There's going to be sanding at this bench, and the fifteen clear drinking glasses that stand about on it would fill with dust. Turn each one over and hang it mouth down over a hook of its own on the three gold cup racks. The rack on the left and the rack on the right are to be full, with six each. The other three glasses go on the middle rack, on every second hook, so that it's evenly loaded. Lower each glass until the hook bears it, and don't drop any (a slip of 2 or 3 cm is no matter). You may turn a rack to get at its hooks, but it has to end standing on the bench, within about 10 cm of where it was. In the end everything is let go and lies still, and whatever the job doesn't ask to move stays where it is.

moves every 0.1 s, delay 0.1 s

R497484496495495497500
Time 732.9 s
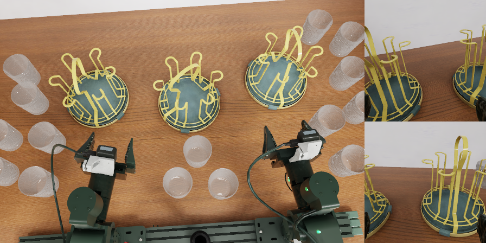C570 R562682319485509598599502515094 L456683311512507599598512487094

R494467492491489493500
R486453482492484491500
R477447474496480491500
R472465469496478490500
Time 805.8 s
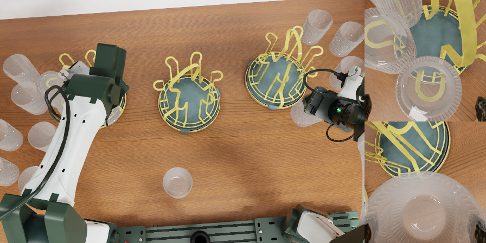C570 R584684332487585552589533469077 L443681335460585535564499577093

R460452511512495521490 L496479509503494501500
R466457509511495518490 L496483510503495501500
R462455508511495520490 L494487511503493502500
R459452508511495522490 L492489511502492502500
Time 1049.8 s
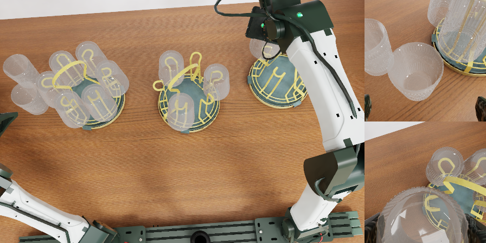C570 R554659372519580558596499471067 L376695337550556566580498441093

R502502502500502497490 L490514500
R502502503 L491513500
R501501503 L491513500
R501501503 L491512500
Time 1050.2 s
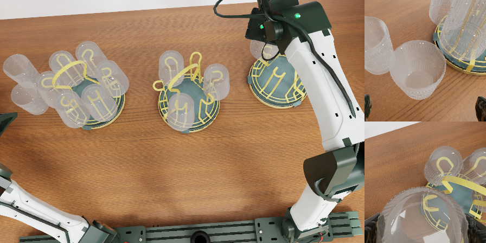C570 R554659372520579558596497471067 L376695337550556566580498441093

R501502503 L491513500
R501502503 L493511499
R500502503 L496506500
R500501502 L498501501
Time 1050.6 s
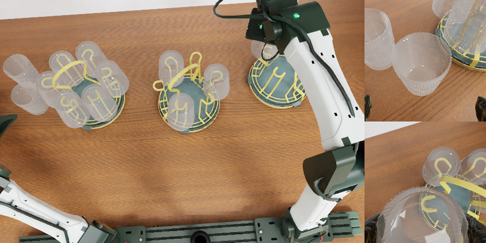C570 R555660372522579557595496470067 L374698337550556566581498441093

R499498501
R499497501
R500496501
R500497501
R500497501
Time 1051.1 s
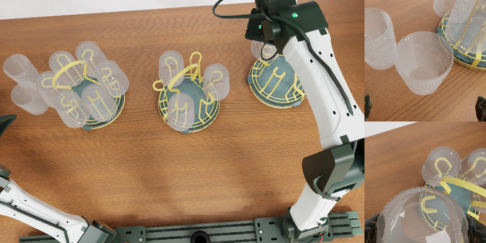C570 R555660372522579557595495470067 L373698337550556566581499441093

hold
hold
hold
hold
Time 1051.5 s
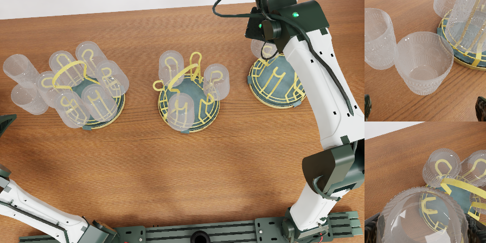C570 R554659373522579558595496470067 L373698337550556566581499441093

hold
R502505500 L503503504
R503509501 L505506508
R505513501500500501490 L508509509
R506519499 L513511509498500497500
R506521497497499501490 L517512510498500496500
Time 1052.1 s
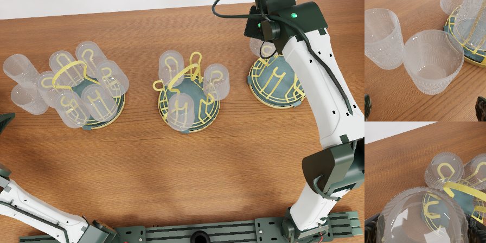C570 R554661374521578559595497470067 L372699339547556568581504441093

R507517497 L518511510498500496500
R508516497 L518508509498500495500
R508517496499499502490 L517505510498499496500
R508522496498499503490 L517505510498499496500
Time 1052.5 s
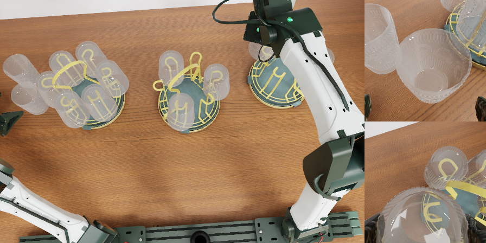C570 R555668375521579558595497469067 L374705343547557568580504441093

R508525497498498503490 L518504509498499496500
R508529497497498504490 L517502510499500496500
R507531497496498504490 L517501510499500497500
R505522496497498504490 L514499506499499497500
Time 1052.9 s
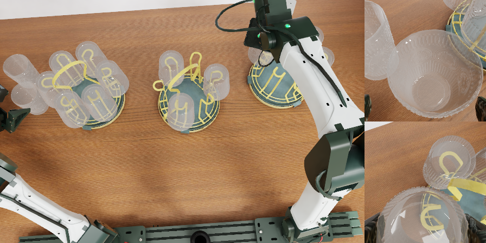C570 R557676377519580557595500469067 L377708347548557567580503441093

R503523497497498504490 L515500505498499496500
R502526498497498503490 L513498505499499497500
R502528497496498503490 L513497506
R503525496495498502490 L513496503
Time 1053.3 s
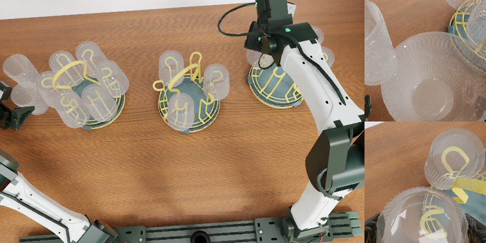C570 R557680378516580558595503469067 L378710349548557567581502441093

R503525495495498502490 L512494503499500497500
R502525495496498502490 L510493503
R502525495497498501490 L510494503
R502524495496499501490 L510494504
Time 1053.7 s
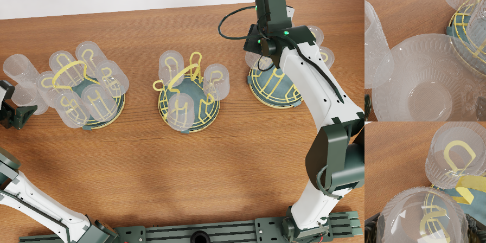C570 R557683378515581557595504469067 L380711350548557567581501441093

R502523495496499501490 L511495503
R502522495497499502490 L511496503
R502523495497499502490 L512496502
R501520494497498502490 L511496501
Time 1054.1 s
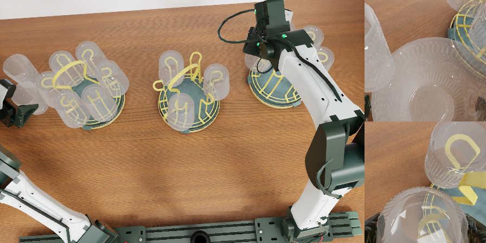C570 R557686378515581557595504469067 L380711351548556567581502441093

R501517494496498502490 L510495500
R501515494496498501490 L509494500
R501514494497499501490 L509494500
R501513494497499501490 L509494500
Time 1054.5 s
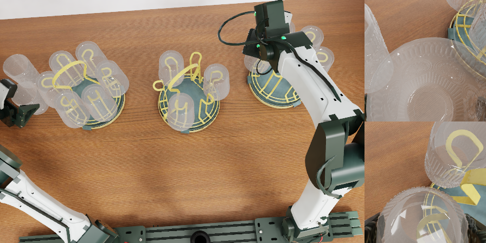C570 R557688378514581557595505469067 L381712351548556567581500441093

R501514494497499501490 L507492501
R501511495497499501490 L503489501
R502506497 L500489501
R502504498 L499490501
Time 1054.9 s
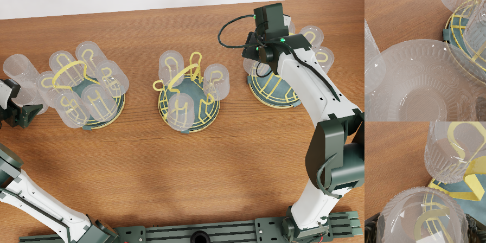C570 R557690377513582556595505470067 L383712351549556566581499441093

R502504498 L500495500
R501503497
R501503497
R501503497
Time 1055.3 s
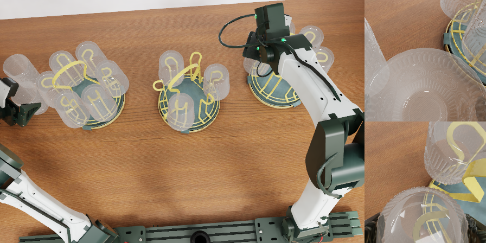C570 R557690377513582556595506470067 L383710351549556567581500441093

R501503497499499500526 L500500500500500500460
R501503497499500500526 L500500500500500500460
R501502498499500500522 L500501500500500500460
R499495502 L500501500500500500460
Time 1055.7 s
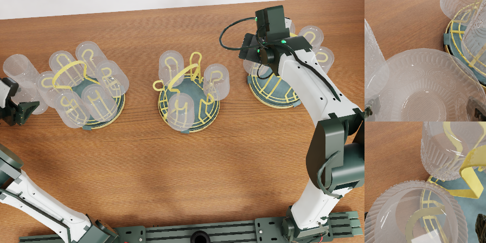C570 R557692376513583554595505470092 L383710351549556567581500441077

R498495502 L500500500500500500460
R498495502
R497484500 L496487495
R496474498503500501500 L493474490
R495460497504500501500 L487454486
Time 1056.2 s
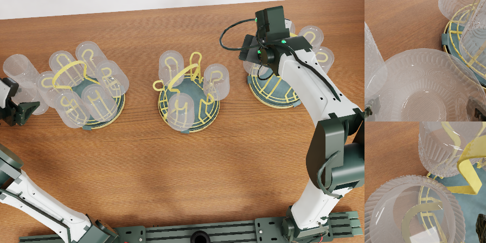C570 R558693375514584552595503470092 L384710350551556566581496441077

R493447496506500502500 L479436486505500506490
R493439497509500508500 L478423485508500509490
R492438498511499513500 L482419484509500510490
R490447497510498516500 L492428487508500508490
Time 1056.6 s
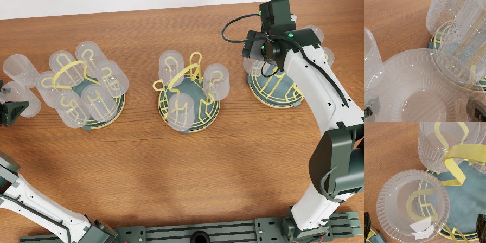C570 R557683372511585552596505471092 L382694344553556564581491442077

R491457497508498516500 L500439490506500506490
R493463497506499515500 L505447491505500503490
R493471499505499512500 L501462494505500503490
R492471498506499512500 L507464495504498500490
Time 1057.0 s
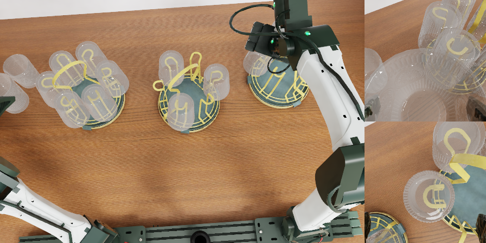C570 R556674370499583555595518473092 L384678340552556564581492441077

R490470495506499513500 L515462495503496495490
R490468492506499514500 L523456493501495491490
R492473493505499511500 L519464495502496492490
R491477492504499512500 L523469497501495489490
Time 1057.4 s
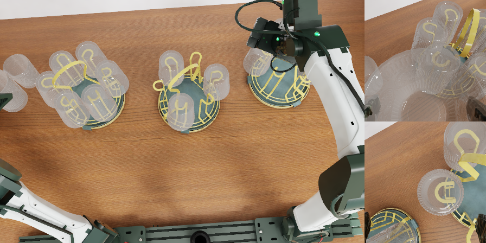C570 R554668369489581558592530475092 L389667337552555566582489444077

R490480490504499513500 L531475499499495485490
R490480488504499514500 L536474500498494483490
R489481485504498515500 L540471502499493482490
R487482485503498516500 L542471502499492481490
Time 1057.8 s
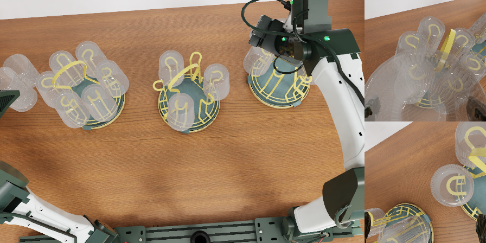C570 R551663366479577560589541478092 L399662336555551566583476449077

R488486486502498515500 L537475502499493482490
R487486486503498515500 L538477502497493480490
R487486485503498516500 L539479502497493478490
R489487486502498514500 L533482502497494480490
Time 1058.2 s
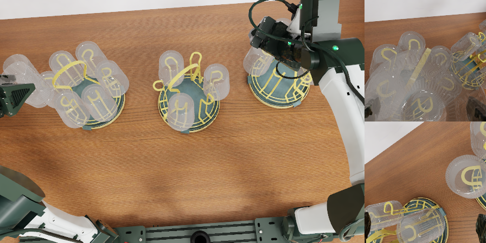C570 R549660363470573561584551480092 L410657336557545568582464455077

R489486486502498515500 L536480502496493478490
R487486485502497517500 L538481502496492477490
R489489486502498515500 L534483501495494478490
R488488485502497515500 L537482499493494475490
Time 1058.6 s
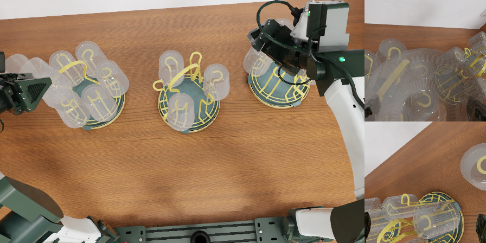C570 R546657359459567562576562483092 L421654337559538571579452461077

R487487484502497516500 L538484501493493474490
R489489486501497514500 L533488500492495476490
R488488485501497515500 L537487497489495473490
R487488484501497516500 L537488500490494473490
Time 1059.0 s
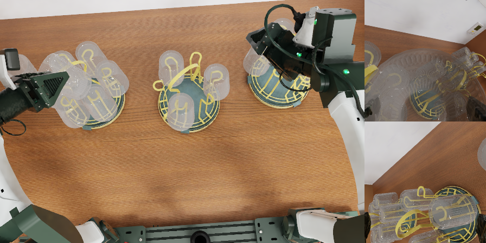C570 R543653355448558563567573487092 L433650337560528575571439466077

R488490485501498514500 L532492499489495475490
R488489484501497515500 L534492498486494473490
R487488483501497516500 L534495501486493474490
R489491485500497514500 L528498502486493477490
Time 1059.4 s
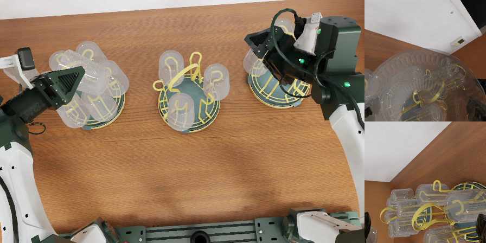C570 R540650352440549564556582491092 L447647337563518576559426469077

R488490484499497514500 L527498503485492477490
R487490484500497515500 L528497507487490477490
R489491485499497514500 L524498508488490480490
R487491483499497514500 L524497508487489480490
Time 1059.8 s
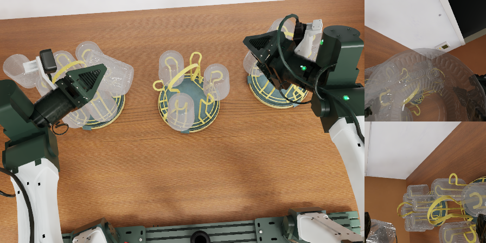C570 R537647348433539563546589493092 L460646336565512575543413477077

R485491483499496515500 L524497512489487480490
R486492484499497514500 L522496512491487482490
R485492484498496514500 L522495513491486482490
R482492483498496514500 L523494515491485482490
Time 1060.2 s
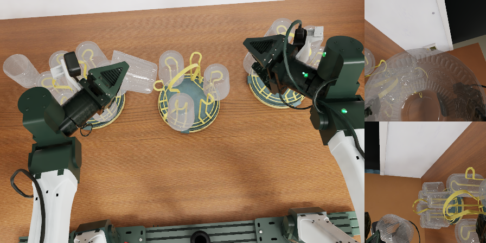C570 R536644346429530564536593496092 L471646336564508576530406485077

R481493483498496514500 L523493515493485482490
R480494484498496514500 L523492517493485483490
R480494487498496514500 L523492519494484483490
R479496488497496514500 L526492521494484483490
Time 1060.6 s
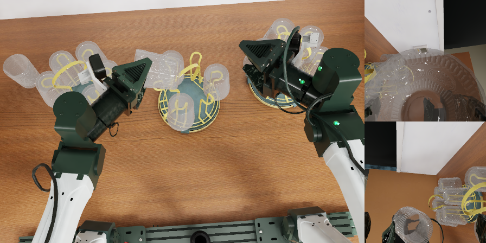C570 R531641342424518563523597501092 L485644337562504578516401493077

R485499491496497510500 L512498521494485488490
R484500495496498510500 L511501525494485491490
R481498500498498511500 L516496528497486492490
R478500502497498511500 L526492528499489493490
